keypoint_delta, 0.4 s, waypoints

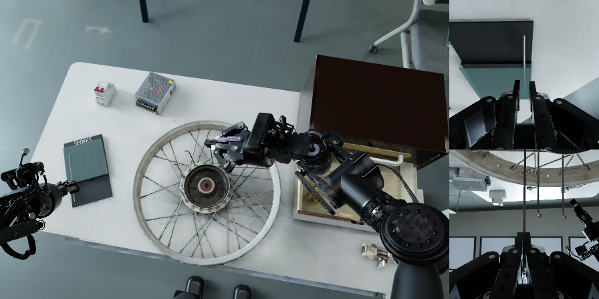R -36 719 301, -81 49 31, -35 0 -94, 3. L -458 874 237, -14 86 50, -96 0 -28, 15. Camera 950, 0 93 37, 100 0 0

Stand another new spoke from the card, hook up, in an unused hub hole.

R498509501498502494502502502 L499501499496499501505499502
